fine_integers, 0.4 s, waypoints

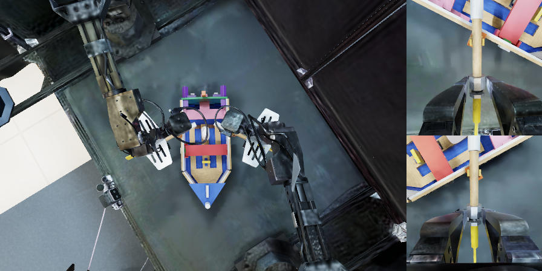R 143 -75 116, -8 12 -99, 84 54 -1, 20. L -81 55 122, 17 -2 -99, -4 -100 1, 19. Camera -4 -55 863, 5 8 -100, 85 -52 0
14268,-7525,11648,-14383,-26418,-972,1981,-8133,5549,12232,31170,-606,2626,1927

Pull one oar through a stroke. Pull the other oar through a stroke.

14139,-7574,11916,-14996,-26190,-1145,0,-8216,5152,11875,31353,290,2320,0
